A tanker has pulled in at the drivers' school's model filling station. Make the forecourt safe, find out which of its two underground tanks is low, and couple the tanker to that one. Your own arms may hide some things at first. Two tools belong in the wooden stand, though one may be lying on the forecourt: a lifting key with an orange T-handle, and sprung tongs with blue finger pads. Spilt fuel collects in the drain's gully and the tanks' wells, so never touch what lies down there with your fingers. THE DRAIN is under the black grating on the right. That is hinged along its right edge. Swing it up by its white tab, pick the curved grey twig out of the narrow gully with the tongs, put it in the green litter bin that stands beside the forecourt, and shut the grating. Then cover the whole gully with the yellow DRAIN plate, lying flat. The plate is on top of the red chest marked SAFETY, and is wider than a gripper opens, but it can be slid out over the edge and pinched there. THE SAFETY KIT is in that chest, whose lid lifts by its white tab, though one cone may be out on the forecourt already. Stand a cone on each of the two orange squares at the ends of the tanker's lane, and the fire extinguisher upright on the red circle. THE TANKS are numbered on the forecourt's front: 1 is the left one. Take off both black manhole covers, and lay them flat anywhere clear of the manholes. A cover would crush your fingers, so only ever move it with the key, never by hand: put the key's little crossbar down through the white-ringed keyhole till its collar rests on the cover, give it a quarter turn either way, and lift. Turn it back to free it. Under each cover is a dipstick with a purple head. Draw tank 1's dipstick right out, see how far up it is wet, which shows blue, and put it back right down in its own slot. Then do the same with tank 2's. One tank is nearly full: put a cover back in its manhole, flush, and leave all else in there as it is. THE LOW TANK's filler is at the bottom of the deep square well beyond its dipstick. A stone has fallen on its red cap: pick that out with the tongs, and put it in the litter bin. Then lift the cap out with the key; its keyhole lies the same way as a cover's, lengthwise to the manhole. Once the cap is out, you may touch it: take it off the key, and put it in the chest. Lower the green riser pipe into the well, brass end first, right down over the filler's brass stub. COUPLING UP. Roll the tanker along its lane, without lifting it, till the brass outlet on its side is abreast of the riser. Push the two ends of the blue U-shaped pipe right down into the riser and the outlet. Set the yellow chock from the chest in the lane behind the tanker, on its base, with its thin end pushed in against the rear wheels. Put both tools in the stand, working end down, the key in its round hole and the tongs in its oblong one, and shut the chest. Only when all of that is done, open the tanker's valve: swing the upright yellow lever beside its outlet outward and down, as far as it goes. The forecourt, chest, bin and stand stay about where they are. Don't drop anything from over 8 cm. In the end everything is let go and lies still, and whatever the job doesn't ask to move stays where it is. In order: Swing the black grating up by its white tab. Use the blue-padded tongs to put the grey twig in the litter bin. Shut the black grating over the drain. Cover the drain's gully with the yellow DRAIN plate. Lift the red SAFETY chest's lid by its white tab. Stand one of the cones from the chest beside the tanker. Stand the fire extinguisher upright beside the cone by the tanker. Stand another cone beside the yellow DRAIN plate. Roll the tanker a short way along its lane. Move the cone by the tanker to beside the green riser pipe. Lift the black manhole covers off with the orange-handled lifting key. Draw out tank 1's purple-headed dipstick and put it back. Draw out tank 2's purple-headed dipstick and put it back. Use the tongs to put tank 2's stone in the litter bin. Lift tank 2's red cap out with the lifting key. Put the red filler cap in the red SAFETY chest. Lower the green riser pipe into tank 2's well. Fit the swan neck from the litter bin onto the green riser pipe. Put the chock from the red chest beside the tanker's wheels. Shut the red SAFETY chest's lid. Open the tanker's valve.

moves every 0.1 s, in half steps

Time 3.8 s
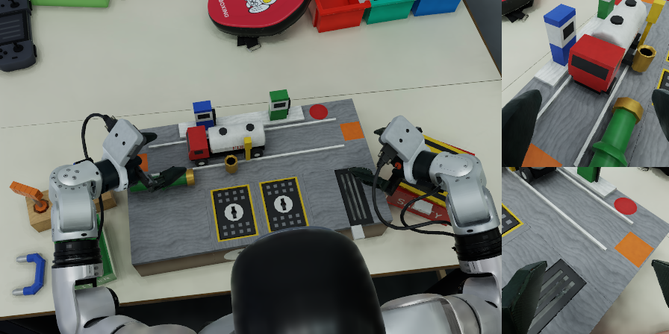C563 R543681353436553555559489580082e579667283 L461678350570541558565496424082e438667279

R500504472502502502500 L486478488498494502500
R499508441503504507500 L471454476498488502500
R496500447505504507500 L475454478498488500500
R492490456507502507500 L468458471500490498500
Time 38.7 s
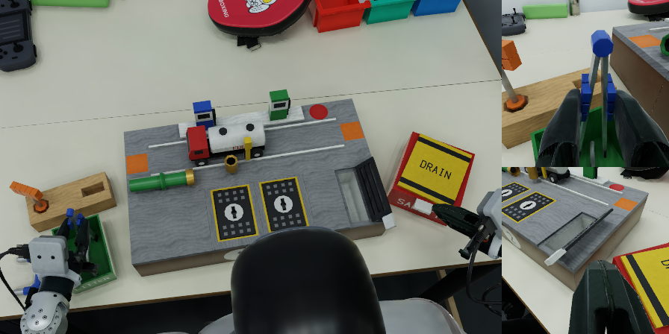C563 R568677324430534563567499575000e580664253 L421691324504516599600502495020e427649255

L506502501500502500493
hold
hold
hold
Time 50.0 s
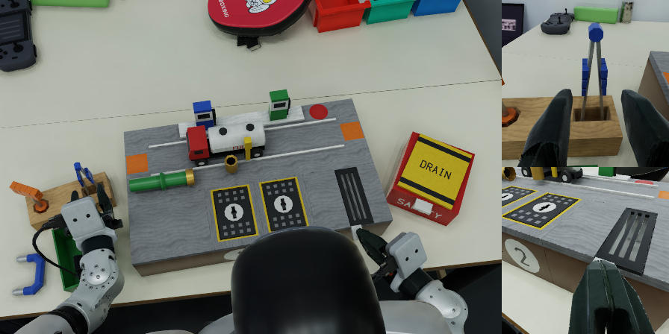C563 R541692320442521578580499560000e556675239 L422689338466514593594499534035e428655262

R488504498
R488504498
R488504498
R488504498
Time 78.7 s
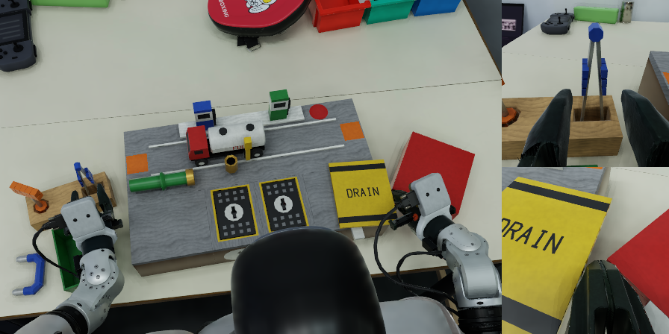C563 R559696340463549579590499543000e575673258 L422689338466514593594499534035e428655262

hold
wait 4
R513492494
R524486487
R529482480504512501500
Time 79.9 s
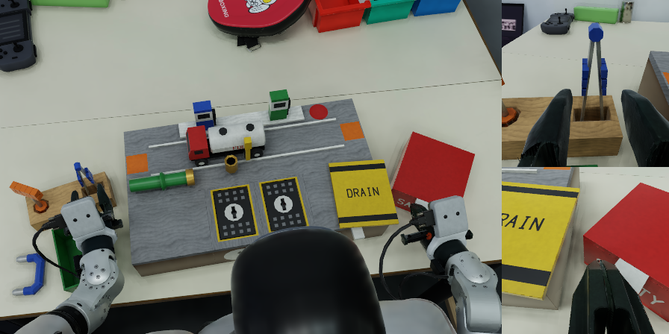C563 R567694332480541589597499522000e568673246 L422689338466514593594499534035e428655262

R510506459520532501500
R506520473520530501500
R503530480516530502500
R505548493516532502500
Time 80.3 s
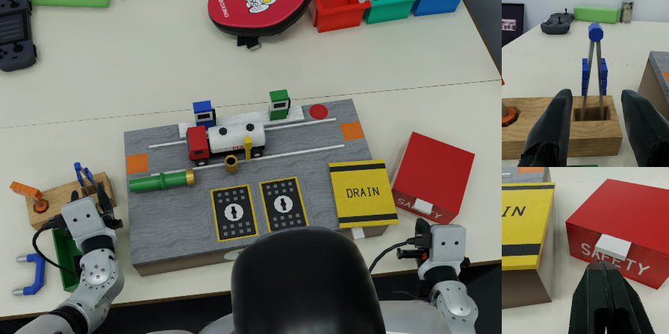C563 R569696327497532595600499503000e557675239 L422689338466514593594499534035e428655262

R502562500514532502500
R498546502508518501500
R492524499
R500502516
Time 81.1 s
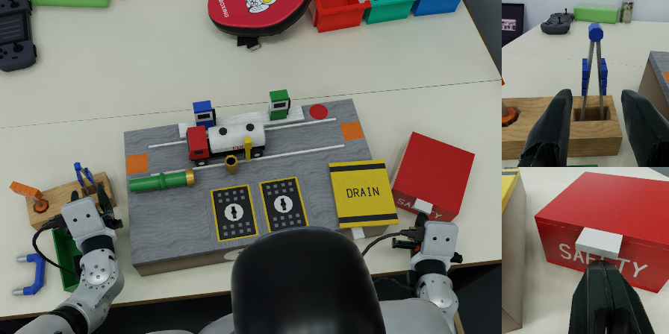C563 R573703333511526596599497489000e552681246 L422689338466514593594499534035e428655262

R497494506501500506500
R493474503503500507500
R493452505505498505500
R493432509507498505500
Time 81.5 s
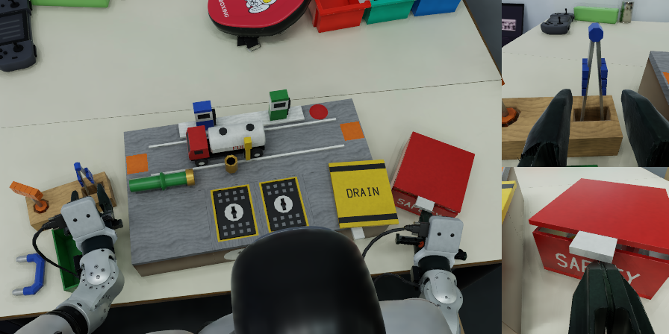C563 R574699334512527596599497488000e554681246 L422689338466514593594499534035e428655262

R494422511507498505500
R498410524509502505500
R503400535510506503500
R509400550512510504500
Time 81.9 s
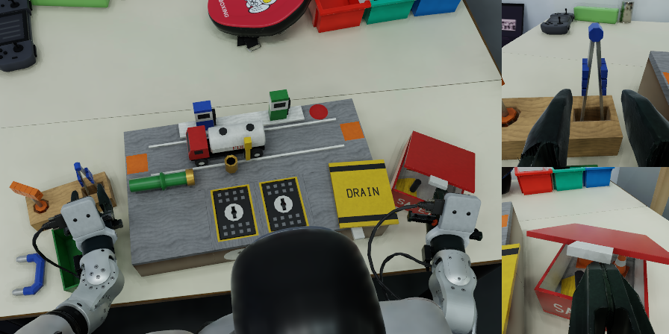C563 R576686338515522596599497485000e558681249 L422689338466514593594499534035e428655262

R514408557509512505500
R521424566507512505500
R526436571504512503500
R528460569502510502500
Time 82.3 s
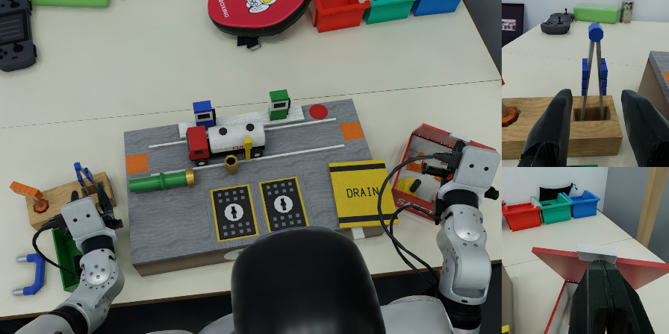C563 R582668352525514596597498475000e565682269 L422689338466514593594499534035e428655262

R528474569501506504500
R523486560
R523492564500498500500
R523496566502498498500
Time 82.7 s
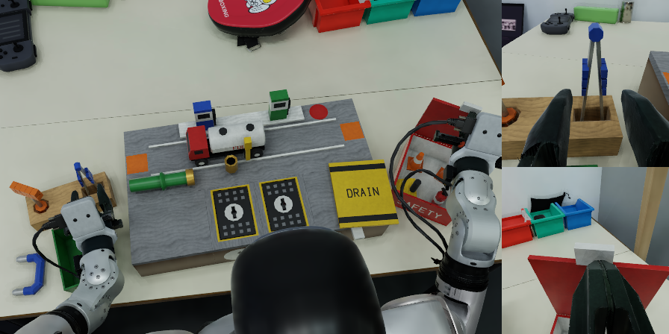C563 R587664363527513595596501472000e568679281 L422689338466514593594499534035e428655262

R523498564
R514500542
R511502536503498496500
R507502533
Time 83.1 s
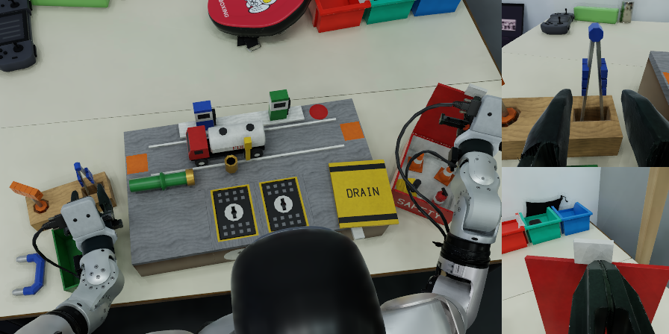C563 R591665370528512595596501472000e569676286 L422689338466514593594499534035e428655262

R509498536
R506498529
R502496525
R501496522503498496500
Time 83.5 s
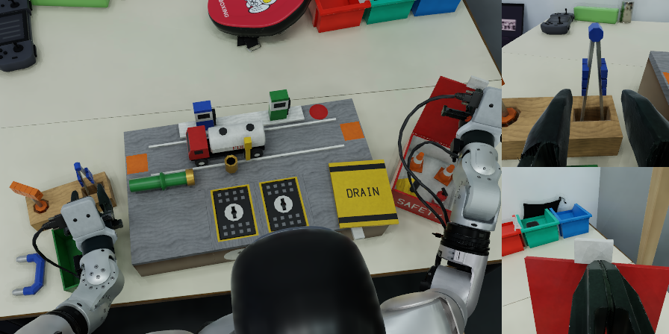C563 R593666375528511595596501472000e569675289 L422689338466514593594499534035e428655262

R501496520503498496500
R501494520505498495500
R501492520503498494500
R500490516
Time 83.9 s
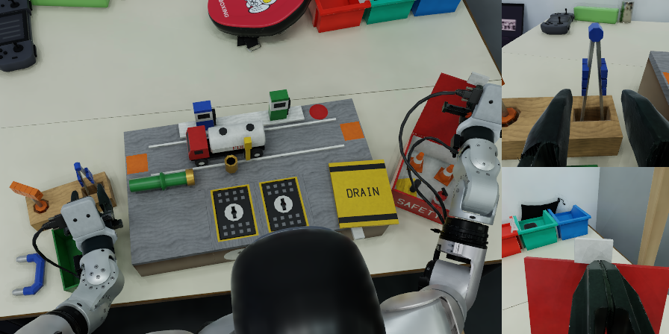C563 R594667377528510595596501472000e568674291 L422689338466514593594499534035e428655262

R496488512
R493488507
R493488505
R493486505
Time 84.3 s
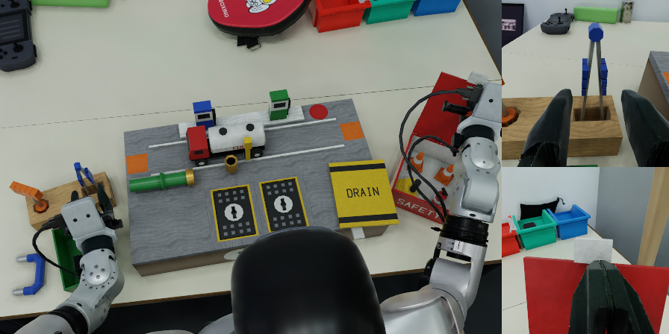C563 R595667378528510595596500472000e568673292 L422689338466514593594499534035e428655262

R493486505
R493490505
R495494503
R498496502
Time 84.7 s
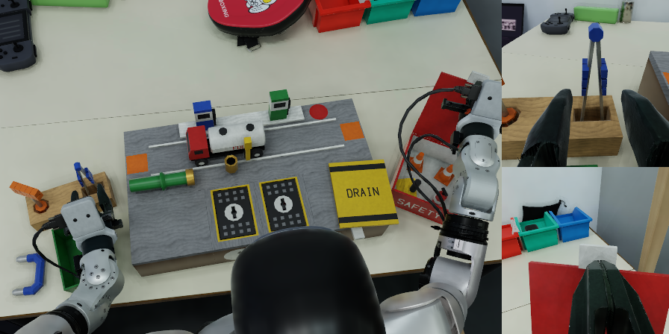C563 R594666378528509596596499472000e568673292 L422689338466514593594499534035e428655262

hold
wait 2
R494494487
R488488474
R483486465
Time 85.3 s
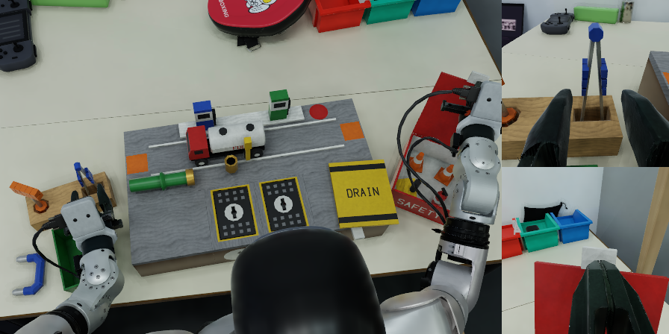C563 R593663376528508596596496473000e569674290 L422689338466514593594499534035e428655262

R479488463501498506500
R472500455493490507500
R469512447483482506500
R471530449477478503500
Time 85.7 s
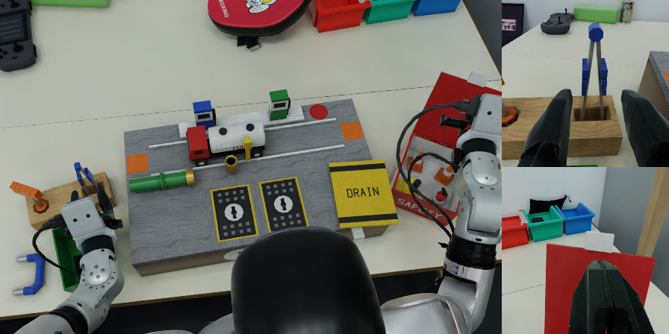C563 R590663368523513596597495477000e571675284 L422689338466514593594499534035e428655262

R473542453475476502500
R477552464475476502527
R482552471475476502527
R485552478475478502518
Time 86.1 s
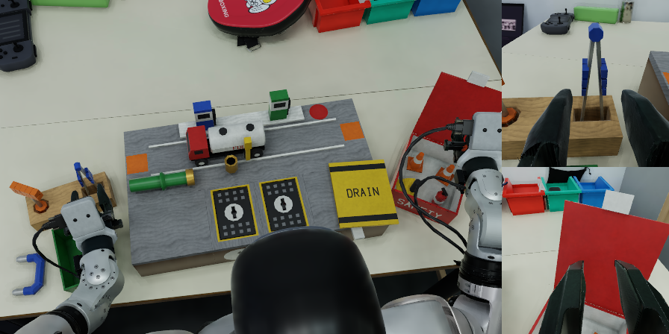C563 R586670362512525596599491490023e574674278 L422689338466514593594499534035e428655262

R489554478475478504500
R488556482473478504500
R490552484473478504500
R492546487475478504500
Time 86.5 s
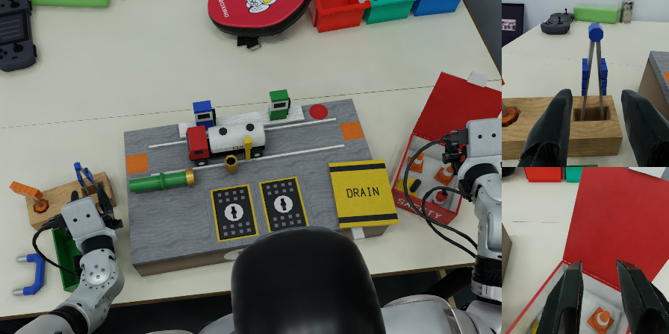C563 R584678359498540591599489507026e578670276 L422689338466514593594499534035e428655262

R492548487473480504500
R494546487473480502500
R496544489473482502500
R497542492475482502500
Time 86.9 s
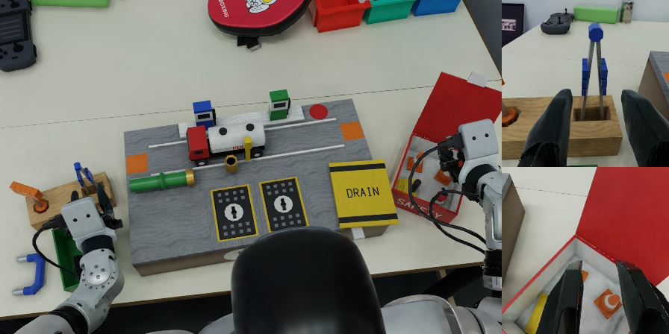C563 R583684358488552584597489520026e581666276 L422689338466514593594499534035e428655262

R497542493475482502500
R501542494476482500500
R503542494474482498500
R505540497476484498500
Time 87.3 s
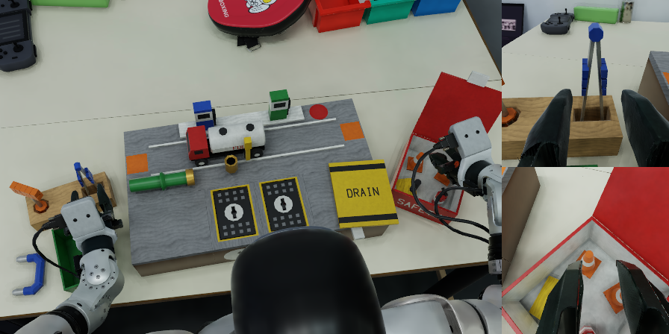C563 R580691358476565572593494536026e583661281 L422689338466514593594499534035e428655262

R504534499478488499500
R507530497482492499500
R509524495488496498500
R508520497490496499500
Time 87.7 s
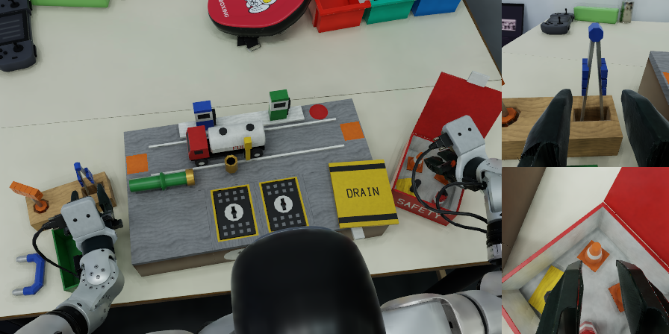C563 R580695358472571564590496543026e583659285 L422689338466514593594499534035e428655262

R506516501490496499500
R506516503488494500500
R508520501486494500500
R510516499490498499500
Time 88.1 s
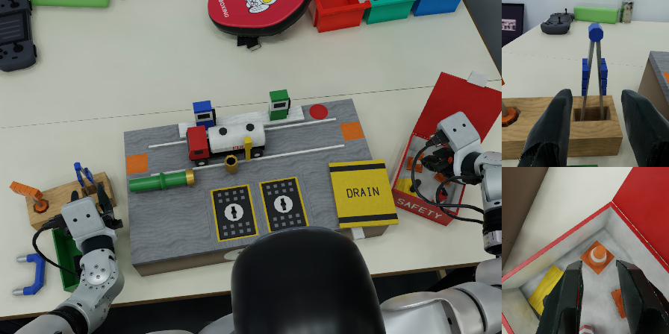C563 R578697359469575559587499549026e581658289 L422689338466514593594499534035e428655262

R510510498494502499500
R509506495
R508502497
R508500499
R508500499
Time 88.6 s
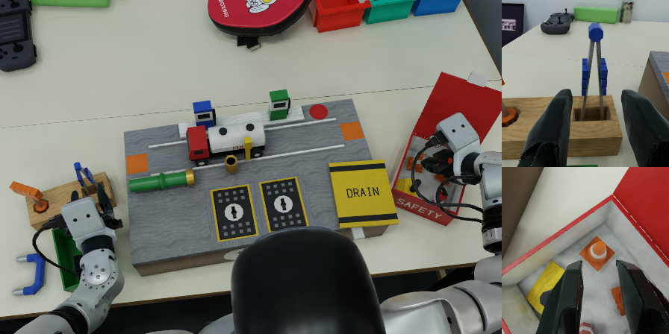C563 R579699358469576556587499549026e581658290 L422689338466514593594499534035e428655262

R508500499
R504498501
hold
hold
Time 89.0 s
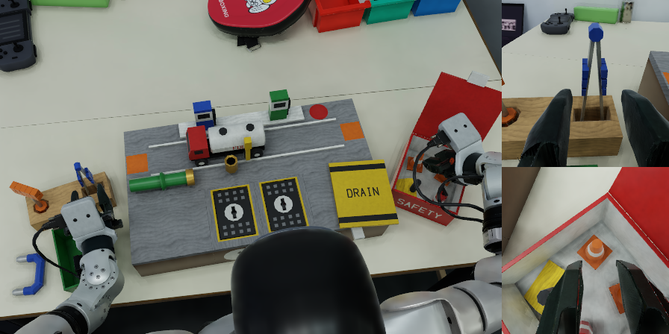C563 R580699358469576557588500548026e581658290 L422689338466514593594499534035e428655262

hold
hold
R495512507
R492522513
R492522513
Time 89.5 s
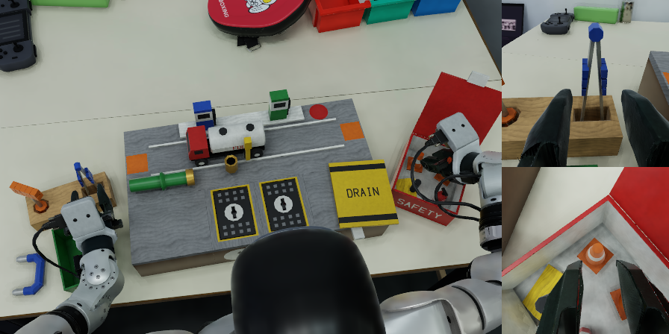C563 R579700360469576557588500548026e580659291 L422689338466514593594499534035e428655262

R492522511
R492520511
R490518513
R490518511
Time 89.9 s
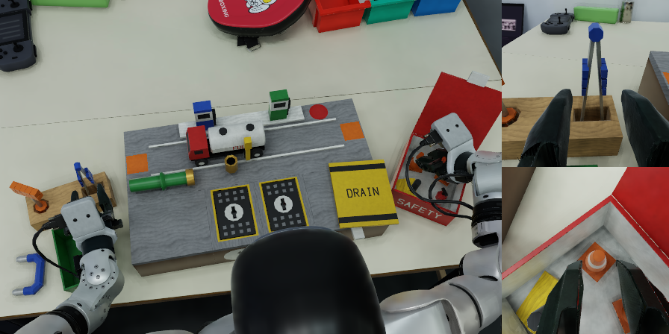C563 R578703361469576557588500548026e578660293 L422689338466514593594499534035e428655262

R491518509
R490516511
R493512507
R493510505
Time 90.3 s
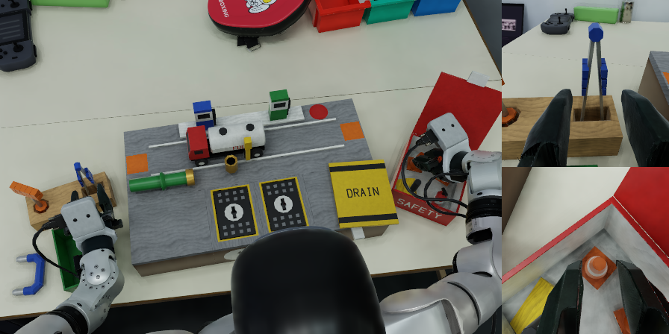C563 R578705363469576557588500547026e577661295 L422689338466514593594499534035e428655262

R491508505
R491506505
R492504503
R494504501500498500481
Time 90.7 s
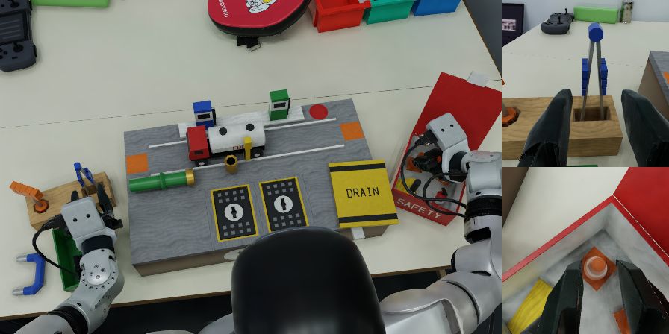C563 R578706363469576557588500547026e576661295 L422689338466514593594499534035e428655262

R492502501500498500481
R492502501500496500490
R492502501500498500493
R496502499500498500493
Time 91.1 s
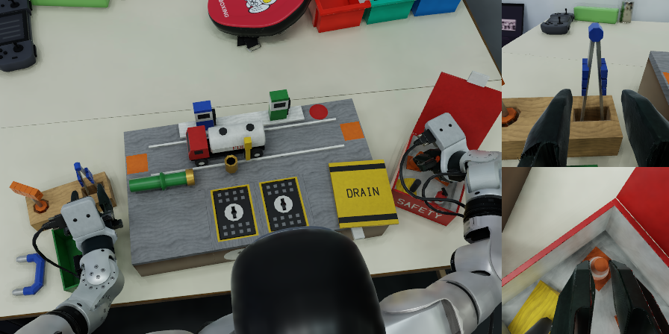C563 R577706363469576557588500548014e576661295 L422689338466514593594499534035e428655262

R498502500500500500493
hold
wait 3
R500490498
R500478498
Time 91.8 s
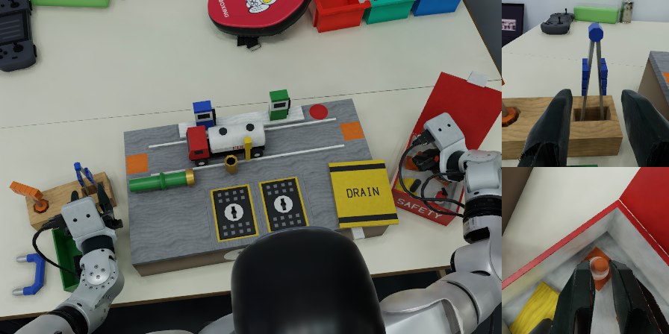C563 R576706363469577556587499549014e577660295 L422689338466514593594499534035e428655262

R500432498504498501490
R502388502512498502490
R496386499517496507490
R485416492519494511490
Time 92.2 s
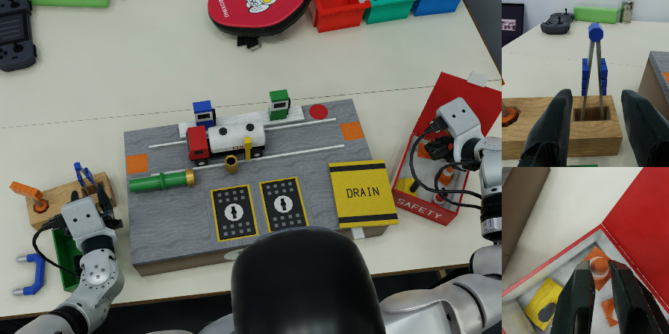C563 R578692362470574560587495549014e581656292 L422689338466514593594499534035e428655262

R468432481519494509490
R450432472521494507490
R426434479521494505490
R417440488521496505490
